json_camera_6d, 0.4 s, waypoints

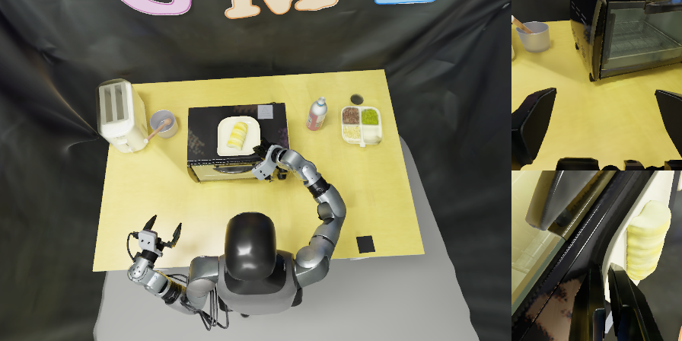R 2 -71 1014, -61 -23 76, -55 -57 -61, 4. L -283 165 971, 31 -78 54, 95 27 -16, 82. Camera 1149, -1 -34 -94
{"right": {"position": [0.002, -0.071, 1.014], "rotation": [-0.574, 0.788, -0.222, -0.548, -0.571, -0.611], "gripper": 0.004}, "left": {"position": [-0.283, 0.165, 0.971], "rotation": [0.021, -0.563, -0.826, 0.949, 0.271, -0.161], "gripper": 0.082}}

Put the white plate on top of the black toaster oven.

{"right": {"position": [-0.002, -0.075, 1.007], "rotation": [-0.577, 0.787, -0.220, -0.550, -0.574, -0.607], "gripper": 0.022}, "left": {"position": [-0.283, 0.165, 0.971], "rotation": [0.022, -0.563, -0.826, 0.949, 0.271, -0.160], "gripper": 0.082}}
